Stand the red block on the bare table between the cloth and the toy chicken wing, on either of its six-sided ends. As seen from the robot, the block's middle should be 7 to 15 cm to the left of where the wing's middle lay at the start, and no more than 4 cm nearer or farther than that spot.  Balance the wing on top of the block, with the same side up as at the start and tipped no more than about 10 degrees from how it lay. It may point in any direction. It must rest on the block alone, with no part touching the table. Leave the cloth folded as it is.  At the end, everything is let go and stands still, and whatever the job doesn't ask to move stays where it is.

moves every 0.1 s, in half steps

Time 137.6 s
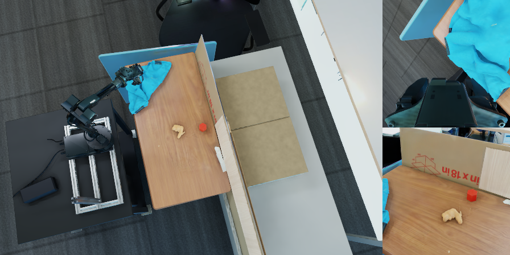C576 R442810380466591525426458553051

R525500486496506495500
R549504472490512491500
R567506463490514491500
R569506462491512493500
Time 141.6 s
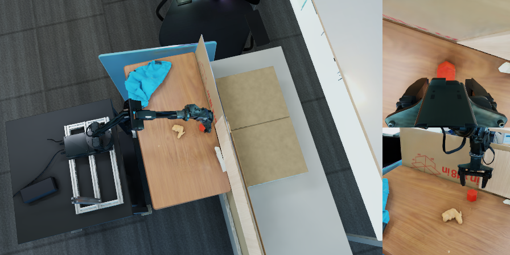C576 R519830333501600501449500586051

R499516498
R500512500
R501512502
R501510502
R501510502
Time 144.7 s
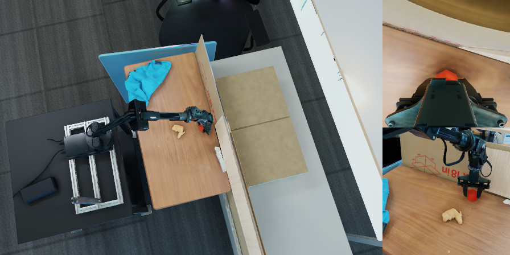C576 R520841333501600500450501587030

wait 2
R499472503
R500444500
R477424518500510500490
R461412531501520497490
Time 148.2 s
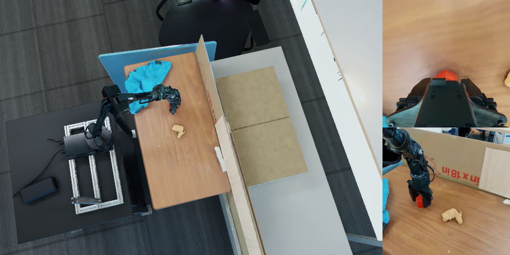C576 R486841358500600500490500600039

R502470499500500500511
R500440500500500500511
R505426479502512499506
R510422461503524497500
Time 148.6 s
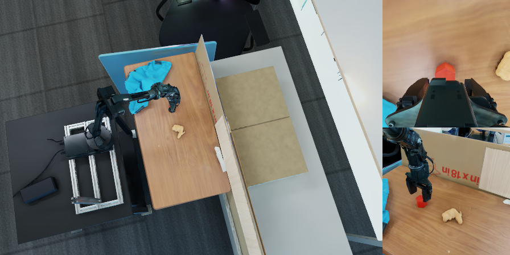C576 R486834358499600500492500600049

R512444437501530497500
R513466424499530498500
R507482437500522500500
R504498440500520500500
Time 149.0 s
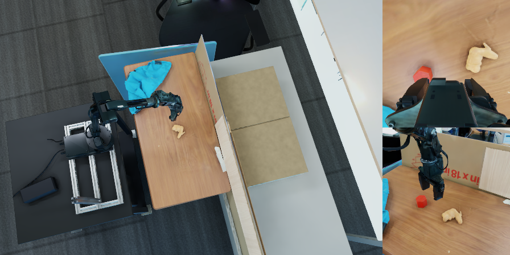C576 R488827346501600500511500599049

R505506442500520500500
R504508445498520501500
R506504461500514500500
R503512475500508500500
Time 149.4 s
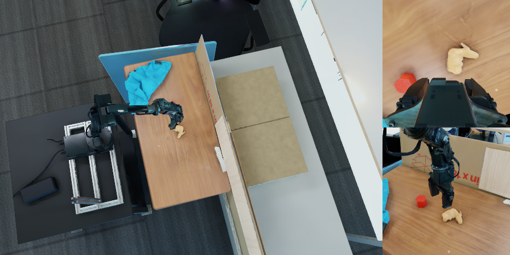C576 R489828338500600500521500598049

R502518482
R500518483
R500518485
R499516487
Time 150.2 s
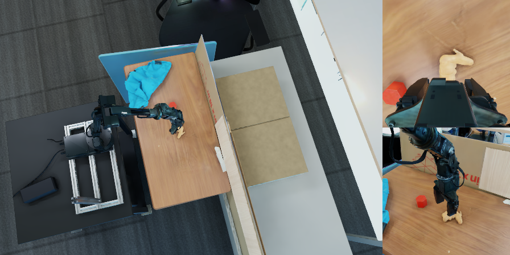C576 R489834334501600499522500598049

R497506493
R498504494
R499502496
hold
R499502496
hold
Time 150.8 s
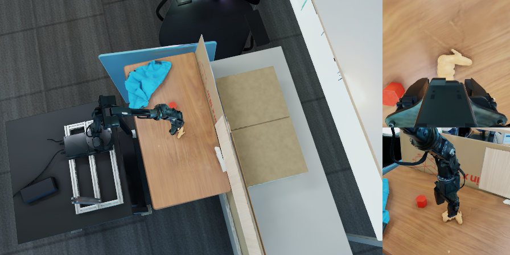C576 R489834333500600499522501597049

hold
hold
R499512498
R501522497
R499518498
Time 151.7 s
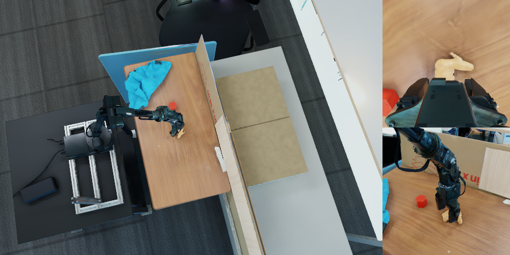C576 R489839333500600499522501597049

R501514502
R500514500
R500508500502500499460
R498504501502500499460
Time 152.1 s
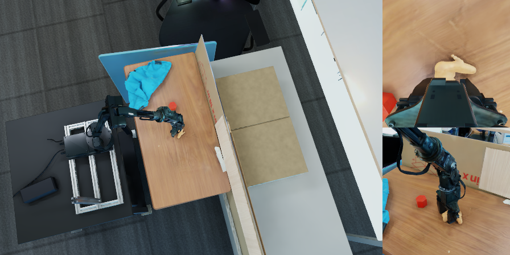C576 R490842333501600500522500598032

R500500500500500500464
R500500500500500500472
R500500500500500500472
R500500500500500500472
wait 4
R500474506
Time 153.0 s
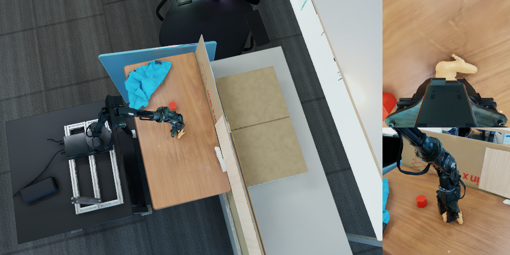C576 R489842333501600500522500598028

R498448512
R494430535
R495422558
R493438574500496496490
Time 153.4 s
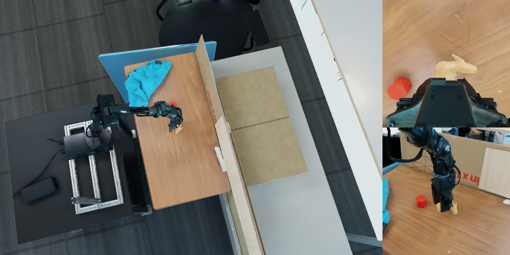C576 R488831338499600500525500597028

R489454580500494496490
R487470565
R488484563499494498490
R489496558
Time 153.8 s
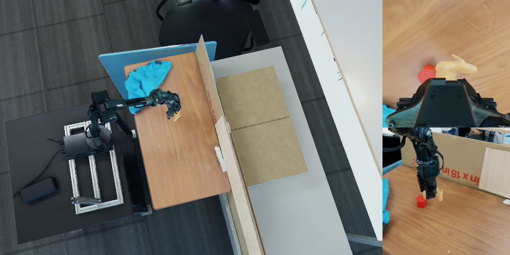C576 R486827350501600501525498597028

R488500552
R487502544
R491502527
R492508518
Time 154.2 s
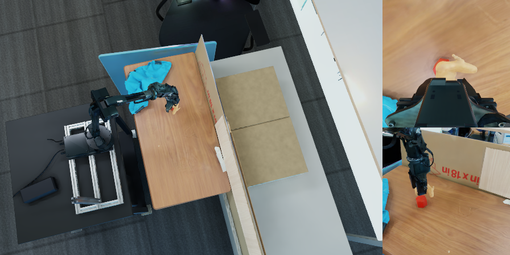C576 R485828357501600502524498597028

R491512514
R490514513
R493512514
R492514512
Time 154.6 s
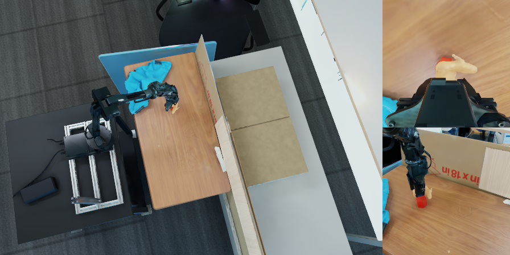C576 R484830358500600501524499597028

R492514512
R492512512
R493510509
R495504509
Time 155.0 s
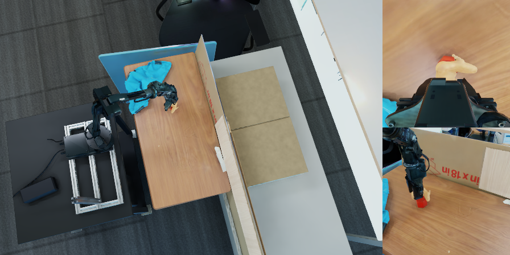C576 R483832359500600501523499597028

R496500506
R498500505
R498500505
R498500505
R498500505
hold
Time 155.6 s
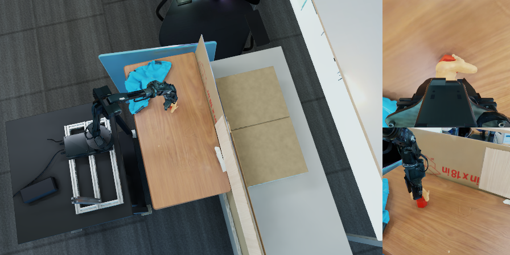C576 R483832360500600501523499597028

hold
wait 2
R503504501
R503510503
R505514502
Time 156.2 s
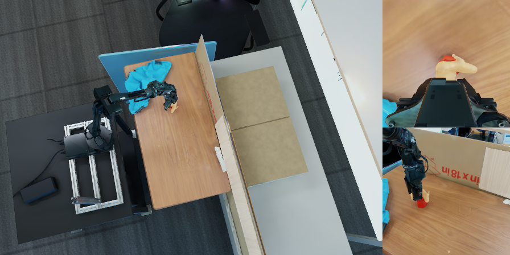C576 R483834360500600500523500597028

R503512501
R503508501
R503504501500500500514
R500502500500500500514
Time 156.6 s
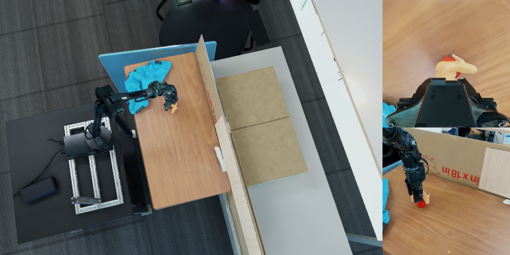C576 R483835360500600500523500597034

R500502500500500500512
hold
hold
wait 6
R500474500500500500509
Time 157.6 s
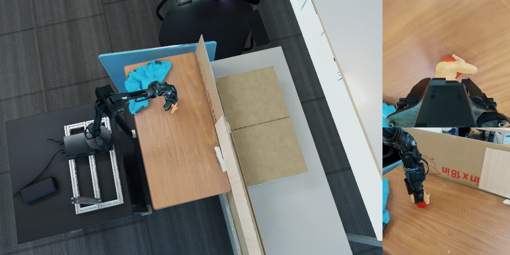C576 R483835360500600500523500597041

R500450500500500500509
R499416496500500500505
R497390493
R489384477
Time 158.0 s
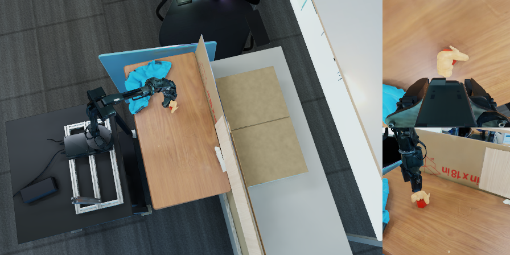C576 R481820360498600500522501597049

R480388461
R488428470
R500470483
R501492491
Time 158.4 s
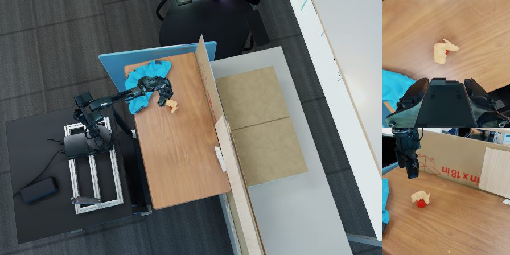C576 R479809357501600501522499597049

R499496492
R501498491
R501498491
R500498494
R499498496
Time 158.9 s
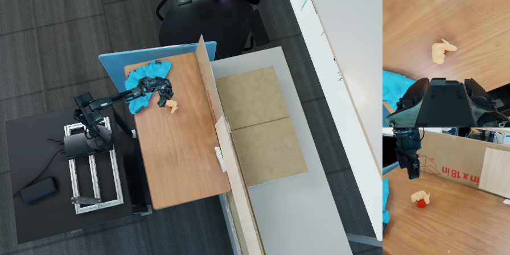C576 R479809356500600501523499597049

hold
hold
hold
hold
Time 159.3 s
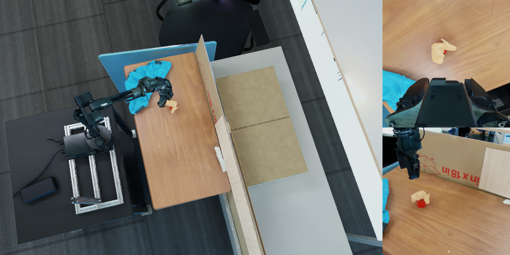C576 R479809356500600501523499597049

hold
hold
hold
hold
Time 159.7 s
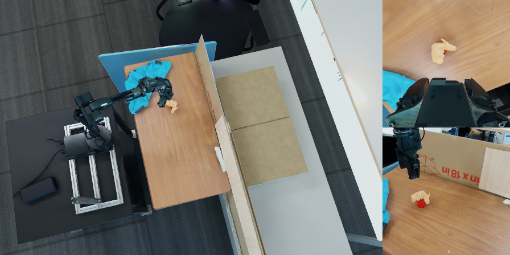C576 R479809356500600501523499597049

hold
hold
hold
hold
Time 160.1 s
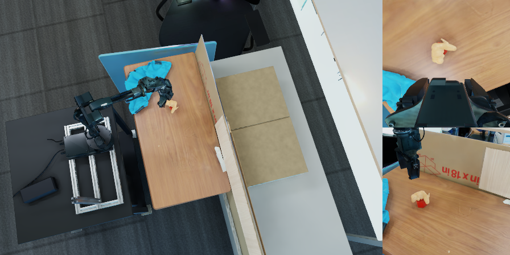C576 R479809356500600501523499597049

done
